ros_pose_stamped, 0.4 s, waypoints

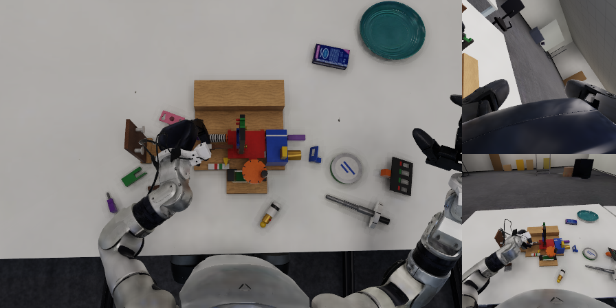R 316 -276 365, 58 82 -3, 45 -29 84, 62, tips -22 44 120, -24 120 120, -53 46 56. L 336 88 65, -2 -51 -86, 100 1 -4, 11, tips 5 75 121, 11 101 120, 51 52 62. Camera 147 23 832, 22 1 -98, 3 -100 0
right_pose: {position: {x: 0.3157, y: -0.2760, z: 0.3651}, orientation: {x: 0.398, y: 0.595, z: 0.698, w: 0.017}}
right_gripper: {position: 0.0616}
right_thumb: {thumb_x: -0.0220, thumb_y: 0.0439, thumb_z: 0.1202}
right_index: {index_x: -0.0242, index_y: 0.1202, index_z: 0.1202}
right_middle: {middle_x: -0.0526, middle_y: 0.0464, middle_z: 0.0558}
left_pose: {position: {x: 0.3357, y: 0.0876, z: 0.0649}, orientation: {x: 0.673, y: 0.690, z: -0.199, w: 0.177}}
left_gripper: {position: 0.0105}
left_thumb: {thumb_x: 0.0054, thumb_y: 0.0748, thumb_z: 0.1213}
left_index: {index_x: 0.0111, index_y: 0.1009, index_z: 0.1197}
left_middle: {middle_x: 0.0508, middle_y: 0.0521, middle_z: 0.0617}

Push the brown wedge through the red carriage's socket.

right_pose: {position: {x: 0.3157, y: -0.2759, z: 0.3651}, orientation: {x: 0.398, y: 0.594, z: 0.699, w: 0.017}}
right_gripper: {position: 0.0682}
right_thumb: {thumb_x: -0.0219, thumb_y: 0.0448, thumb_z: 0.1203}
right_index: {index_x: -0.0240, index_y: 0.1193, index_z: 0.1203}
left_pose: {position: {x: 0.3393, y: 0.0883, z: 0.0680}, orientation: {x: 0.674, y: 0.692, z: -0.190, w: 0.177}}
left_gripper: {position: 0.0000}
left_index: {index_x: 0.0111, index_y: 0.1010, index_z: 0.1198}
